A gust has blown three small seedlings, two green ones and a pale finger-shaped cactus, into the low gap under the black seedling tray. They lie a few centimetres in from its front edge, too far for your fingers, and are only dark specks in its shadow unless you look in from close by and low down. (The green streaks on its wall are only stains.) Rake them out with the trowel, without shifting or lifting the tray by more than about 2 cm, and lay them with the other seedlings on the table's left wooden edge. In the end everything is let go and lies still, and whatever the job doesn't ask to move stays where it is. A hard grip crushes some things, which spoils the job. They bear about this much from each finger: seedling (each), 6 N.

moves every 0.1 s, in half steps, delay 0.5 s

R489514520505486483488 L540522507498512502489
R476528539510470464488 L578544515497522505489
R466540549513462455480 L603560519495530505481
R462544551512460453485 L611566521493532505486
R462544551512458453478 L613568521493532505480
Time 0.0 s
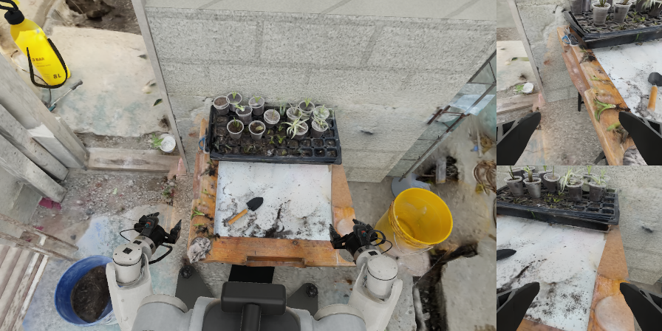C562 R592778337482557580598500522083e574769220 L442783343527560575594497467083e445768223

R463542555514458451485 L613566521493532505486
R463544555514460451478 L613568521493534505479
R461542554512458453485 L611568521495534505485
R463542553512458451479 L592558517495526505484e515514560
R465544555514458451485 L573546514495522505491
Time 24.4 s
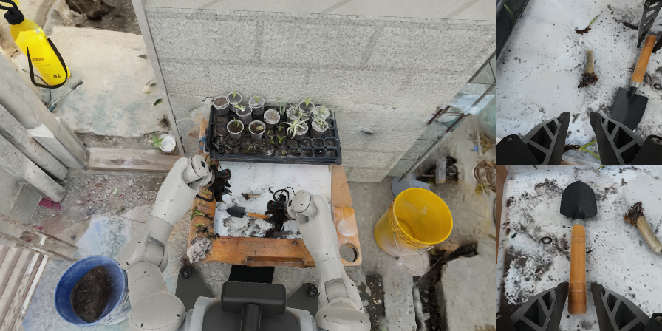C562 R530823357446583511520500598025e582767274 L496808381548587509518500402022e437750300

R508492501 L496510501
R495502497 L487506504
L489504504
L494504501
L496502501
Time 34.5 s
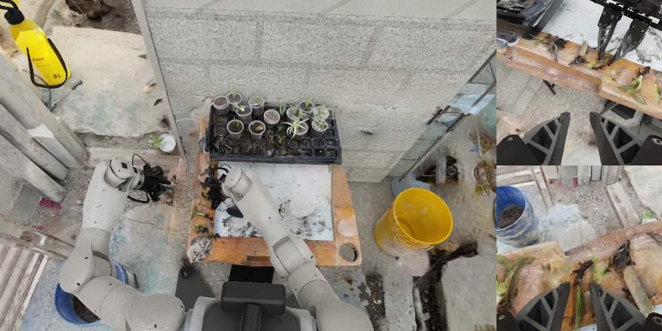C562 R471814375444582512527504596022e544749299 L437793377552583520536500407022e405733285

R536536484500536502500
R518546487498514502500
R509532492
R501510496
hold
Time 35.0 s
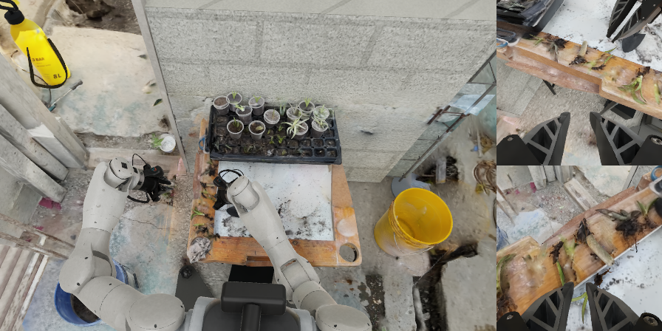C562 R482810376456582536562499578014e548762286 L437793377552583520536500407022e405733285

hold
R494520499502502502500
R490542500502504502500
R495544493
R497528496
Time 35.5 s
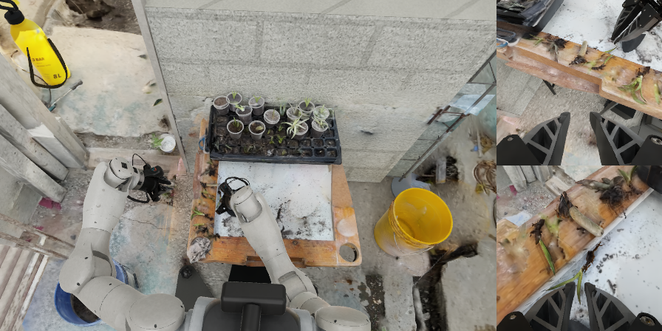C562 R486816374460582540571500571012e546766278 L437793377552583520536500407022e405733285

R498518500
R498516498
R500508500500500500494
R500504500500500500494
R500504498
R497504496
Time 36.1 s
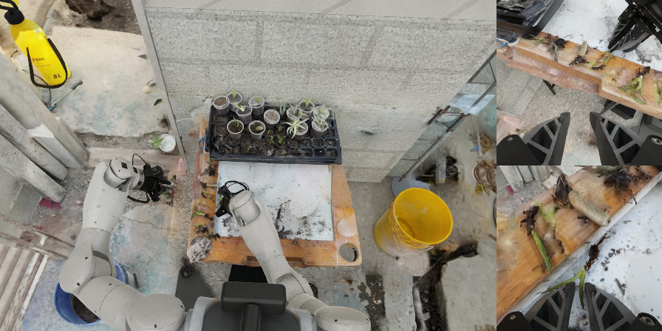C562 R485823374460581542572500569012e544766277 L437793377552583520536500407022e405733285

R497504496
R497502496
R503498495
R509492494
R519478495
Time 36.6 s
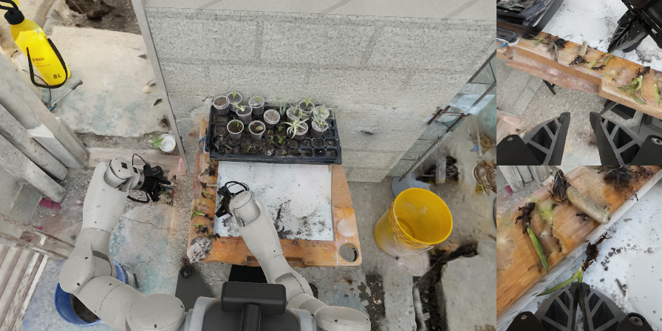C562 R485825374460581542572500569003e544766277 L437793377552583520536500407022e405733285

R524466496
R519446495
R513432492
R506452499
R503484504
R504500501
R504498501
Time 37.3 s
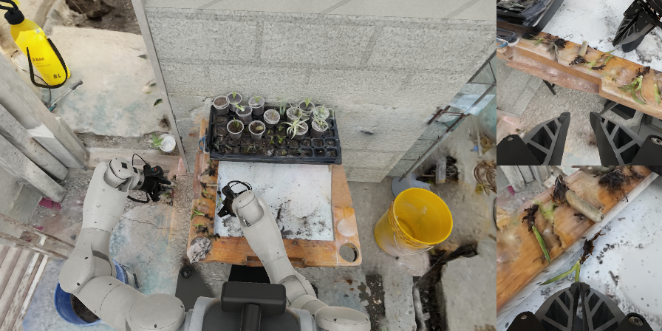C562 R488820372460582541572501569003e546768275 L437793377552583520536500407022e405733285

R504498501
hold
hold
hold
hold
hold
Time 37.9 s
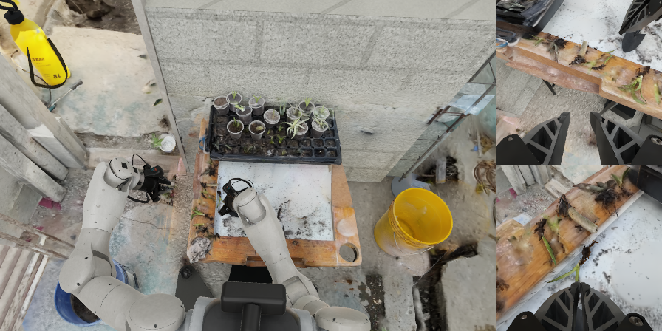C562 R489813372460581542572500569003e548768275 L437793377552583520536500407022e405733285

R491514506498500500507
R481526509498500498507
R478534512500500500506
R480538512
R489538506
R490530504
R494520503
R496516501
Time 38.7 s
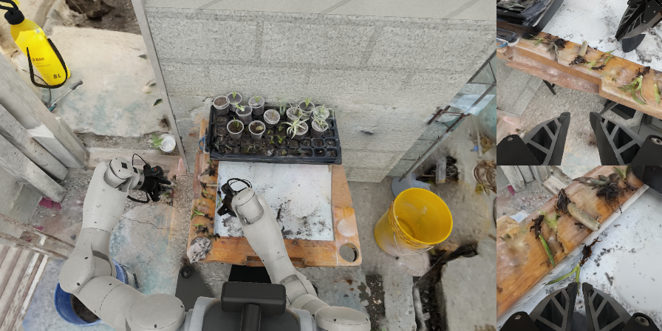C562 R488816373461582541572500569009e546767276 L437793377552583520536500407022e405733285

R496506503500502500495
R496500503498502500495
R494498499
R494498499
R494498499
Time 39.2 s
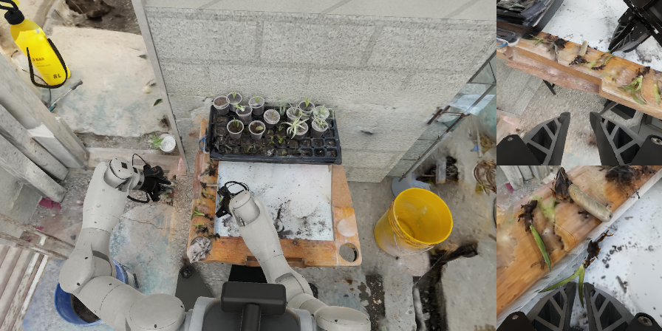C562 R486825374461582541572500569010e543766277 L437793377552583520536500407022e405733285

R494498499
R494498499
R494498499
R496498499
R496498499
R496498499
R496498499
R496498499
R496498499
R502498500
R508496499
R516488497
R522484496
R526470498
R524458496
R514450500
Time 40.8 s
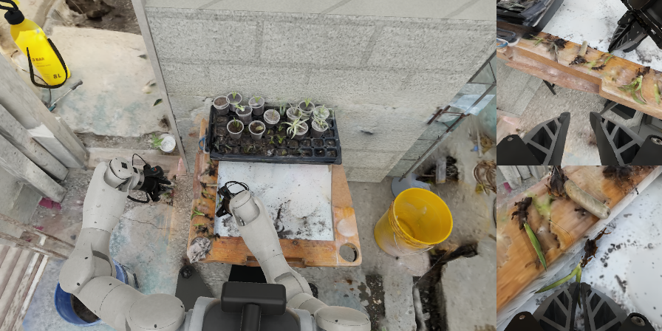C562 R486825374461582541573500569004e543766277 L437793377552583520536500407022e405733285

R510454500
R509472503
R507490503
R508504501
R509502503
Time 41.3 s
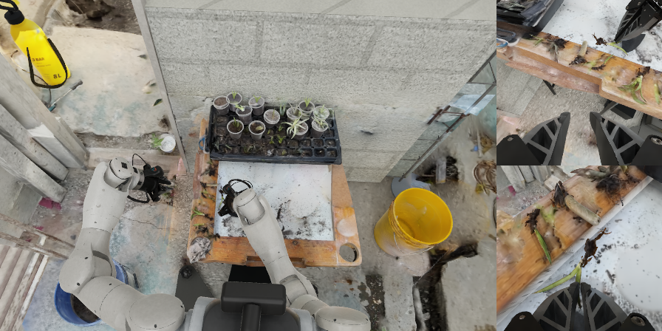C562 R489817372460582540572502569004e546768276 L437793377552583520536500407022e405733285

R509502503
R509502503
R507502503
R504502501
R504502501
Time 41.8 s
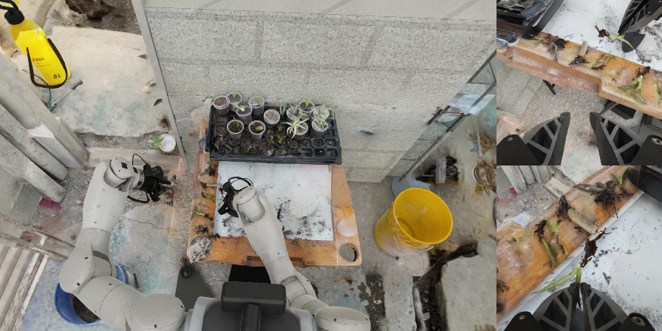C562 R489812372460582541572501569004e546768276 L437793377552583520536500407022e405733285

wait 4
R491488497504480501500
R481476495509462503500
R473476497513448502500
R464482492513440502500
R468496491513438502500e520474545
R466498494513438502500e506470546
R468504491511440502500
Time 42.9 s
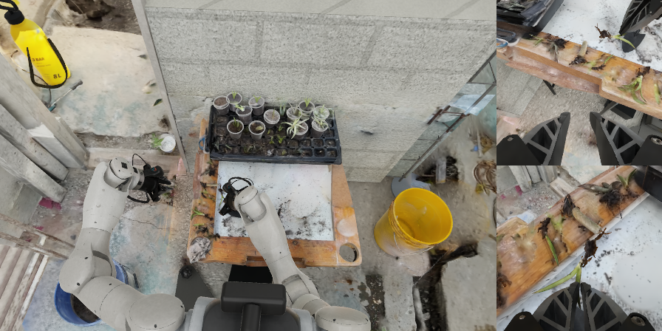C562 R489812371456581538566500575004e549767277 L437793377552583520536500407022e405733285

R468502491511440504500
R472514493509446503500
R473524495508452501500
R485528495504474499500
R495528497500494500500
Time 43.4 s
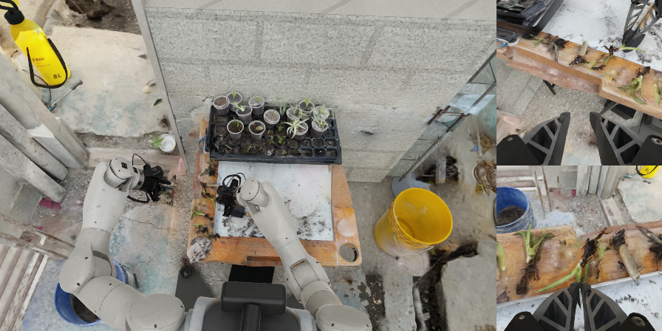C562 R480809369437576517516491598004e556761289 L437793377552583520536500407022e405733285

R498518498500498500508
R495504497500498500508
R494494499500498500505
R494496499
R496498499
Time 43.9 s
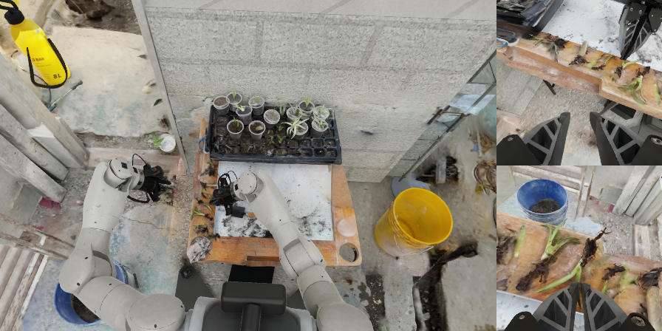C562 R475814368433574498480484597004e551752299 L437793377552583520536500407022e405733285

R495498497
R496498499
hold
hold
hold
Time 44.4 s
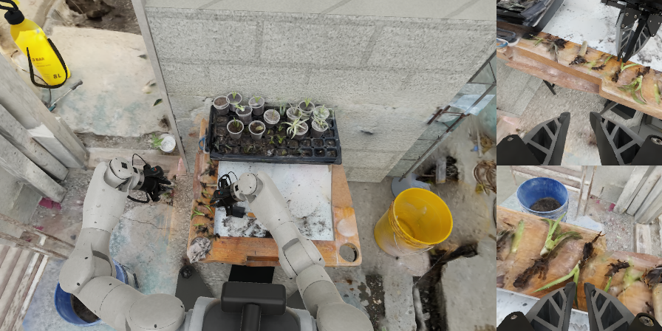C562 R475816368433575498480485597011e551751300 L437793377552583520536500407022e405733285

hold
R506466497
R511432494
R553416501
R592416504
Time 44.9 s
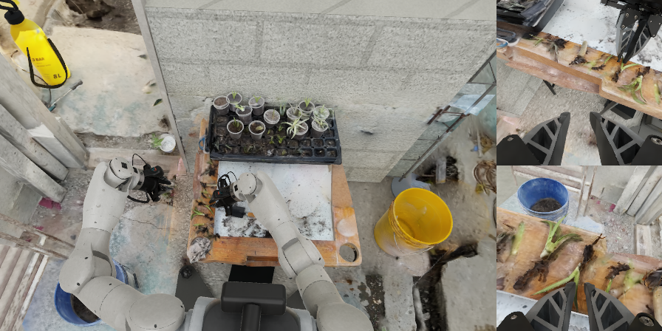C562 R474815367433574497479485597011e551751300 L437793377552583520536500407022e405733285

R593436508
R568450506
R535476502e541494501
R515494504e525494502
R504504501
R503500504
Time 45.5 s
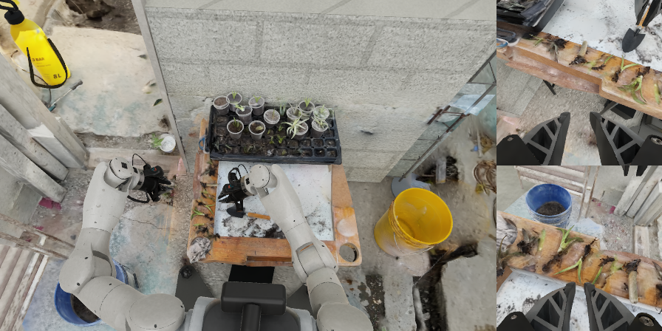C562 R487799367433575496478485596011e561754298 L437793377552583520536500407022e405733285

R503500504
R502502502
R502502502
hold
hold
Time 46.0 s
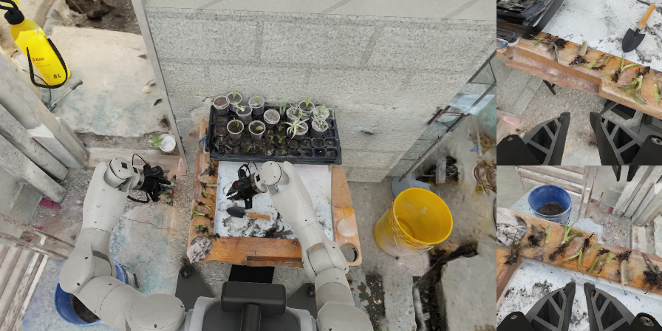C562 R493794367433574497478485596011e568753298 L437793377552583520536500407022e405733285

hold
hold
hold
hold
hold
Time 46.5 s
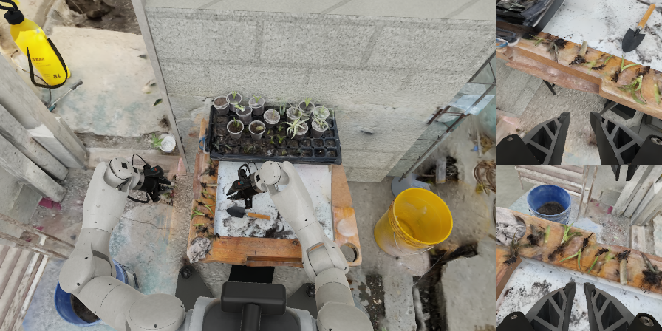C562 R493794367433574497479485596011e568753298 L437793377552583520536500407022e405733285

hold
hold
hold
hold
hold
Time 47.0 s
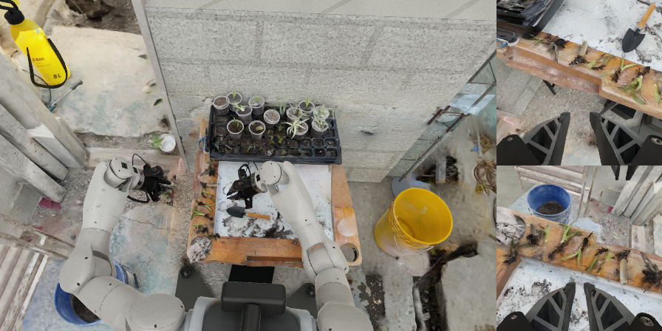C562 R493794367433574497479485597011e569753298 L437793377552583520536500407022e405733285

done
